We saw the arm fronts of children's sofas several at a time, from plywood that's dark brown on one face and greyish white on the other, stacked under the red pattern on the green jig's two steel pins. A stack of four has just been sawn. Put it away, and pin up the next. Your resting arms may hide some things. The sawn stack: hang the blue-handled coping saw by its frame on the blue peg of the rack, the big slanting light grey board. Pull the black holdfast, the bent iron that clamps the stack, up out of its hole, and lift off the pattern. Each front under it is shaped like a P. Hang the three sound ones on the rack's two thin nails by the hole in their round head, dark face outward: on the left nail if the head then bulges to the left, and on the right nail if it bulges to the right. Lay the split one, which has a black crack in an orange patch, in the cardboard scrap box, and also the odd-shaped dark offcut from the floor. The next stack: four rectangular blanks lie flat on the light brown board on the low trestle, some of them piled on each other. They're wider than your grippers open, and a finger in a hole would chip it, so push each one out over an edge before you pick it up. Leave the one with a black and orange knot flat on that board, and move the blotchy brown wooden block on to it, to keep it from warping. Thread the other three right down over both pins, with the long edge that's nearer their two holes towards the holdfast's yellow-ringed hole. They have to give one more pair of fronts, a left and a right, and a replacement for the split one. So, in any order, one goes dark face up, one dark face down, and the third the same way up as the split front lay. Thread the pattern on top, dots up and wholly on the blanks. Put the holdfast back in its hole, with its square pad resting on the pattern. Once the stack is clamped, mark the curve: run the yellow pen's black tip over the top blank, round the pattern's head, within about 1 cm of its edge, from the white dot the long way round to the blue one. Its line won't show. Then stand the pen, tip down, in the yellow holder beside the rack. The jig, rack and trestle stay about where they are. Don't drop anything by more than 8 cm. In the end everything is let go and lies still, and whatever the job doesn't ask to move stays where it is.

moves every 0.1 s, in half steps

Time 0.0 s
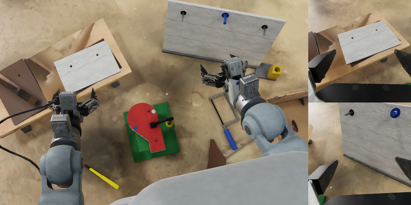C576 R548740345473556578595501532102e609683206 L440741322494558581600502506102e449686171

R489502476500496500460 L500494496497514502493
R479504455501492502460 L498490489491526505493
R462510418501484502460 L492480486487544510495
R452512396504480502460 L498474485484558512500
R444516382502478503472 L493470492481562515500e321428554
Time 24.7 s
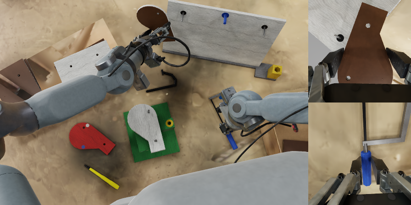C576 R568796292504599489593500538018e627657285 L506743374542552575423564499076e413658271

hold
L521512493
L545524486500502500490
L559530478
L546530480
L524522489
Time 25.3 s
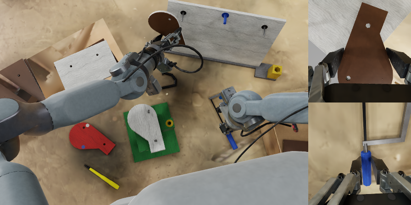C576 R568796292504599489593500538018e627657285 L516747371543551574423564500076e419662273

L522518490499502498490
L521516493
L521514493
L518512492
L512512493
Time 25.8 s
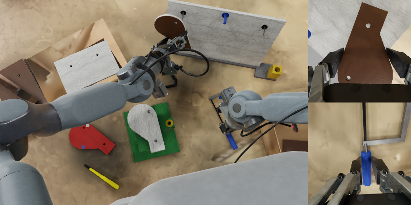C576 R568796292504599489593500538018e627657285 L521750370543551574424565500076e422665273

L514512492
L513510495
L512510498
L508508498
L506508499
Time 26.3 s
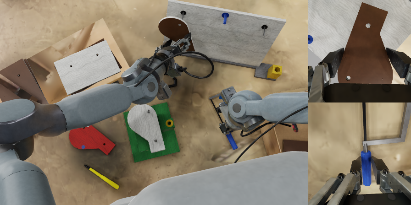C576 R568796292504599489593500538018e627657285 L524752369544551574424565500076e425666274

L504508502
L506506503
L505504504
L503504501
hold
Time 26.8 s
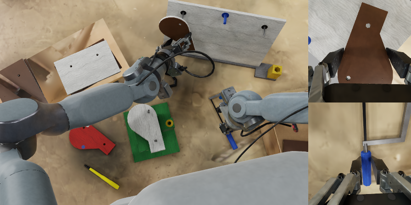C576 R568796292504599489593500538018e627657285 L524753370543551574423564500076e426667274

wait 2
L502502503
L501502506
L501502509
L501500509
L502500511
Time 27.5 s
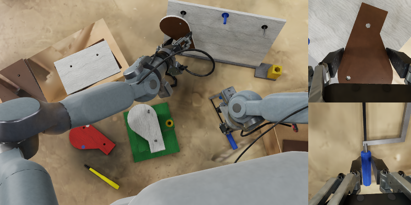C576 R568796292504599489593500538018e627657285 L525753371543552574423564500076e427667275

L502500512
L502500512
L501500513
L499500510
L499498505
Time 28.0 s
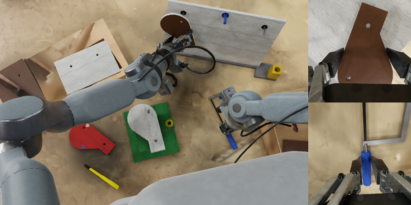C576 R568796292504599489593500538018e627656285 L525754373544552574424564500076e429667275

hold
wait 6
R500476504 L502502512
R498452508504500502490 L504506523
R492436562533504504490 L505506529
R479432604556508509490 L504508530
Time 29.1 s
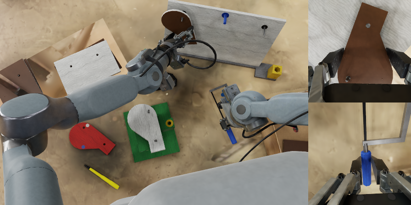C576 R565787300501600504593498535018e631653283 L527755377544551574424565500076e432667277

R465434612565512513490 L502504520
R467442611567516512490 L498502508
R470444612566520511490 L498502501502502499518
R469446615563524510490 L498500501502502499518
R469448615562530508490 L497502499500500500516
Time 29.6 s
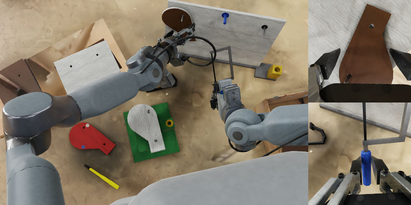C576 R555773328495582557598493519018e631656280 L527755379544551574424565501088e433668277

R475450618562534508490 L499502498500500500506
R475450618561536506490e425588490
R482452621560540505490e408596484
R490464596546534504490 L488488479
R502476572533526502490 L477476460e451496475
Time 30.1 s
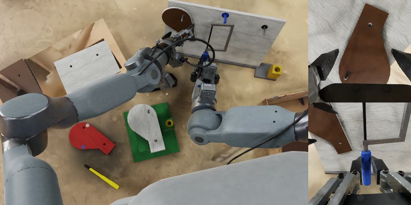C576 R545760356512543589599501487018e610677279 L526754378544551574424565501093e431667277

R515488542520516498490e470536471 L468466433492500502500e428484467
R516498516505506497490e497526458 L471460413487500501500
R523506500 L476466389467502503500
R518498503 L475482372448500507500
R512494505 L478480370442500508500
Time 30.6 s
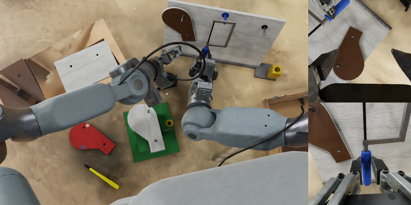C576 R545759361517537591598502481018e606683274 L513750355538570560420558483093e413659270

R512496505e504514467 L478484372441500506500
R509498504e503518461 L472486375442498508500e473476490
R508504498 L467490374440498509500e482486492
L470490375440498509500
R502496503 L464492380441498510500
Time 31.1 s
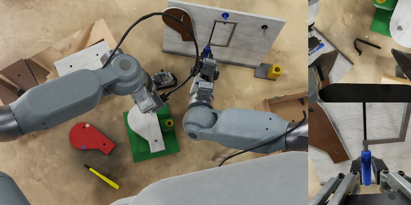C576 R546758361518536592598501480018e607684270 L504748316529595507417529452093e406653268

R502498503e498514469 L463494378440498509500
Re498516464 L457496381440496511500
R502504496 L464500410453496511500
L478500437466498506500
L489502465483498503500
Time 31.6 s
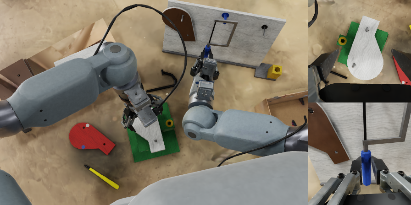C576 R547758362518536591598501480018e607686267 L496747292523592468418501443093e407652269

Re497508483 L497504490
Re498506485 Le501494506
R500502496
hold
L502500496
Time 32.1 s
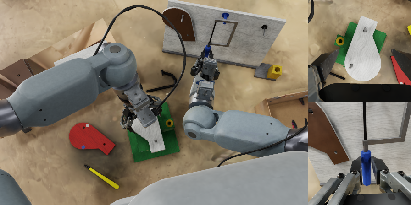C576 R547758362518536592598501480018e607686265 L495748292522592467418500443093e407651270

L502500496
hold
hold
hold
hold
hold
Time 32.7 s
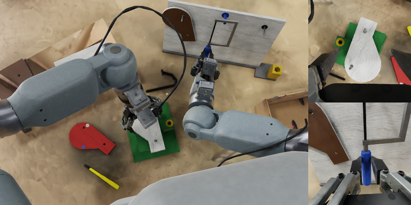C576 R547758361518536592598501480018e607687265 L496748291523592467418500443093e407651270

R503508517 L504516495500500500490
R505516532 L508534491499500498490
R512520549 L511554482498500501493
R515520554501502502490 L510564481e519516510
R513522543e482508501 L506556483e518510511
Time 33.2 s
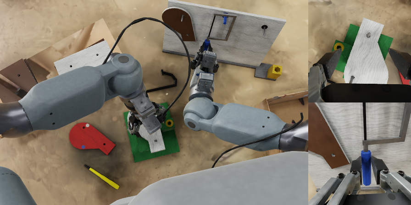C576 R547762369517537591598502481018e604687267 L499756289523591467418500443084e410655270

R512524530e483510494 L495544491
R509530508 L496534500
R510528497 L499530498
R505516497 L496518500
R502506499 L496508500
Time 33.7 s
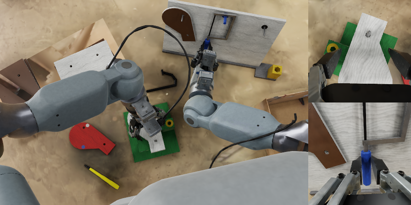C576 R548767372518536591598502480018e600689266 L499764287523591466418499443084e412657271

R503502501500500500528 L497504502500500500460
R503502501500500500528 L497502502500500500460
R504502500500500500523 L497502502500500500460
R503502501500500500507 L498502501500500500460
L498502501500500500460
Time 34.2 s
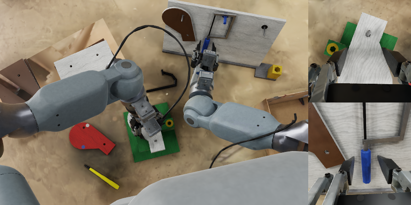C576 R548768372517536592598502480044e601689266 L499764287523591466418500443064e412657271

L498502501500500500460
hold
R497492483 L498490501
R494484465 L498478501
R487480441 L498464501
R483478429 L498460501
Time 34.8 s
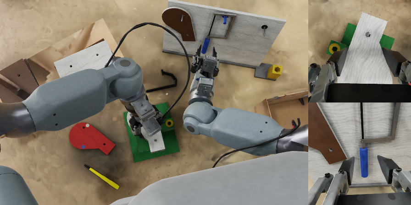C576 R547764365518536592598502480044e603689264 L499760287523591466418500443064e411655271

R484480436e516506456 L498458501
R485484446e511508455 L498456501
R495492468 L500456500e490468510
R496498489 L500458500e492466514
L500476500
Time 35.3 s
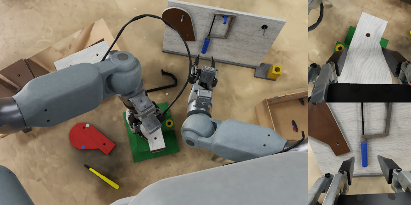C576 R545761356517536592598503481044e605690257 L499751288523591466418500443064e408650272

L499492498
L500498496
L501496497
L501496497
hold
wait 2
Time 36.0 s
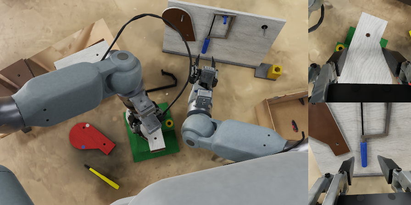C576 R545761356517536592598502480044e608688257 L499750288523591466418500443064e407648271

R491486489497486506540 L500492504510506494490
R485472478494472513540 L503486510522510485490
R480450461490454519540 L509472516537518472490
R463434447488438528527 L513464518546526464490
R464424442487434530515 L512458514548530463490
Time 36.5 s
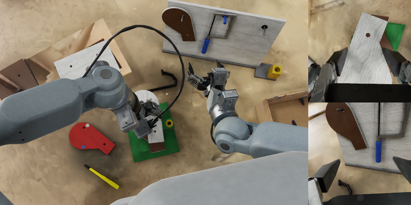C576 R540752348476544587597518517098e629672257 L500744293539592490414532461064e397644261

R464422442487436530506 L516458512545530462490
R464422445486436529500 L514460513543532462490
R468422449488436528500 L511462515543532462490
R472422451488436528500e538416501 L508462518541534463490e474496439
R475426452488436528500e523446503 L508462518539536464490
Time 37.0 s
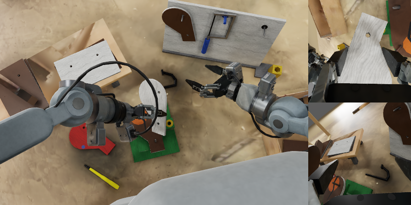C576 R529735332426540553567545560101e646645259 L503735297566575507425566504063e387641244

R481430458490438527500 L503464526539536464490
R482432460490438527500 L499468526537538465490
R481432463488438528500 L498470529535540468490
R479432464488440528500 L500470532535540468490
R484448477493454520500 L501470534535542468490
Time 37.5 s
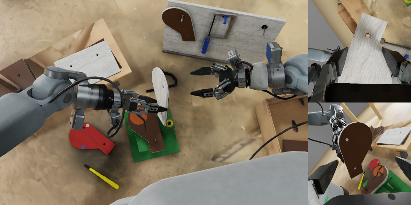C576 R522715316402517492505565576101e643647266 L506723303590543496466575556063e389643247

R489462485495466515500 L498474533534544471490
R496482493497482506500 L497480532528536480490
R499496505 L496488525520526486490
L496498514508514493490
L498504508
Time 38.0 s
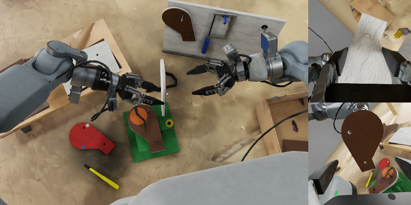C576 R521712315403513481494566575101e640651270 L506718307593531479494567574063e396646259

L498504504
hold
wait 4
R482500497498502501500
R464502493
R443502484498502504500
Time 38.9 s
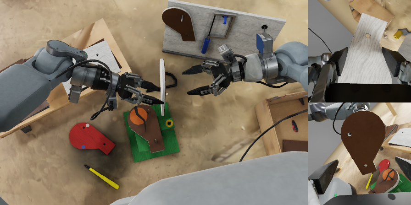C576 R516712315402513482495566575101e639652271 L506718308593531479494567574063e396646259

R437504483499502505500
R444504483
R454504487
R466504492
R470502492
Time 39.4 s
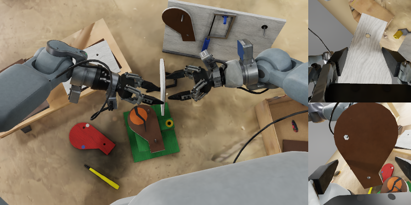C576 R504713312402510482494567574101e635658272 L506718308593531479494567574063e396646259

R484500496
R494498497
R498500501498500501460
R498500501498500501460
R498500501500502500460
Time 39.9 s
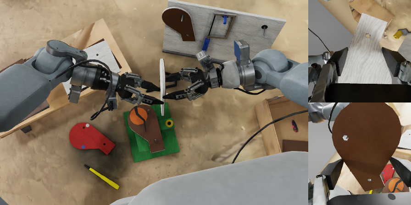C576 R503713311402510482493567574083e634659272 L506718308593532479494567574063e396646259

R500498500500502500460
R500498500500500500460
R500500500500500500460
hold
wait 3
L500500500500498500521
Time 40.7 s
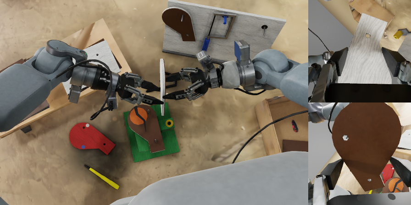C576 R503713311402510483494567574083e634658272 L506718308593532479494567574063e396646259

L500500500500498500521
L499500498500500500518
L499500498500500500506
hold
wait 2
L477492504
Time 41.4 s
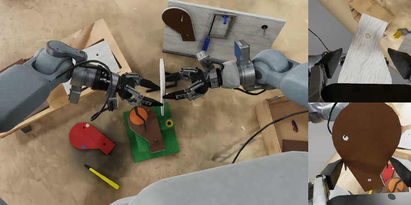C576 R503713311402510483494567574083e634658272 L506718307593531479494567574082e395645258

L453484511
L428488518491482508510
L418494517479466512510
L430502503470454515508
L452506497464448518500
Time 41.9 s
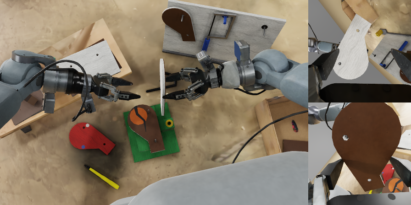C576 R503713311402510483494567574083e635658271 L488717312592539500468576556092e386638244

R522508510497512499490 L463508487463450516500
R544516521496524498490 L465508488465450515500
R580534530494538494490 L465510488462450517500
R598538538494550494490 L466508485459452517500
R610546539492554491490 L468506488457456518500
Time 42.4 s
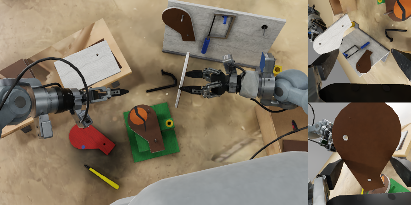C576 R517718319401512510515569571083e642652263 L477721311579556523440580508092e380631226

R609542537492552493490 L466510489454458517500
R607540538492552493490 L467506494454460517500
R607544538493552492490 L460508495453460518500
R606542536493552492490e516480463 L460506498449464515500
R607542538492554493490e510488465 L461508500446466515500
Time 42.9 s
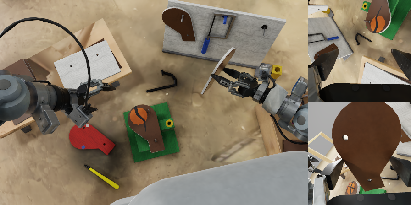C576 R545729331418520554550571549083e649642253 L467724307559578518437559450092e379627225

R608540540492554493490 L457512506446468515500
R606540541493552492490 L455514505443468514500
R606538541493552492490 L450516506443468514500
R606540541494554494490 L450516506443468514500
R603540540494554494490e491538459 L457514506456474511500
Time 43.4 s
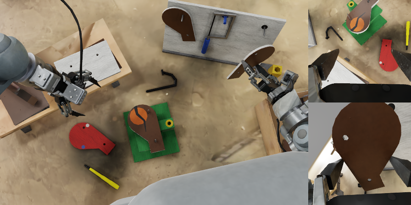C576 R574739343456529585571569513083e649643248 L456727306548587488453514413092e382628241

R604540542493552495490e487546452 L466510508468480509500
R610536543494554494490 L480508505482488505500
R614536545495556491490 L492504507495496503500
R585530536495542496490e473554469
R562516531498530497490e472548468
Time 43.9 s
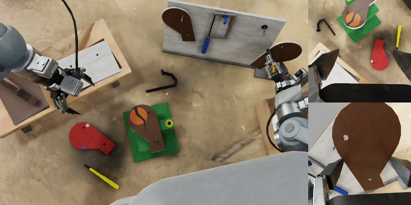C576 R599750353499536593572565475083e644656239 L452728307546587480461499408092e384629246

R538510515499518498490
R513502506
R504498502
hold
hold
R476498507
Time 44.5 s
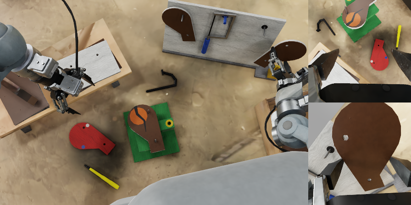C576 R604751355507537593570564469083e642660236 L452729308546587480461499408092e384629247

R451498512502500499490
R453496511e474538478
R461496508e472538468
R471500505
R469498506
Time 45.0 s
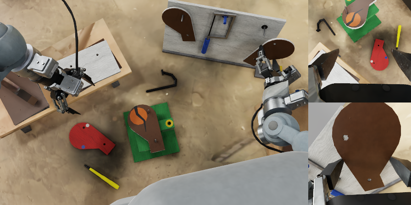C576 R594751356507536593570564470083e636667233 L452729308546587480461499408092e384629247

R471496510502498499490e474530475
R473498509e468534465
R485504502
R490502503
R487500505e473524474
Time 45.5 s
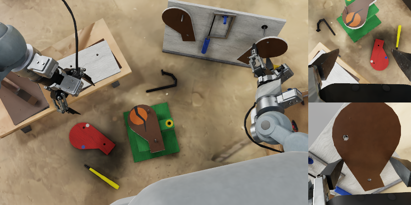C576 R588751358506535593571564471083e631673229 L452729308546587480461499408092e384629247

R486498508e467528466
R498502504
R498500508
R496502509e475520480
R496502509e470522476
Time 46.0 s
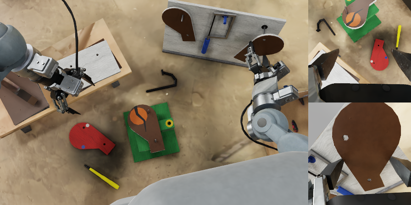C576 R586751360506535593571564471083e625678224 L452729308546587480461499408092e384629247

R504502502
R503502501
R498500501
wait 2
R499500503
R501502506
R501500509
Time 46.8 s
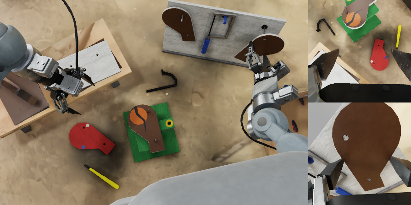C576 R587751360507535593571564471083e623679223 L452729308546587480461499408092e384629247

R502500511e479516487
R502502511e475518484
R507504508
R508504509
R502500512
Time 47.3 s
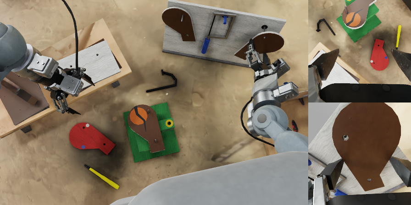C576 R587752363507535593571564471083e620682221 L452729308546587480461499408092e384629247

R501498509
R500498504e490506494
Re490506494
hold
hold
